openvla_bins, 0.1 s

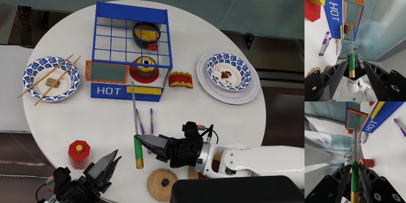R -33 100 764, -93 -28 25, 8 50 86, 18. L -87 136 732, 63 -68 38, -3 -50 -86, 39. Camera 856, 19 -52 -83

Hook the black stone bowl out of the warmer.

127 128 128 128 128 127 0 131 130 128 128 129 128 146
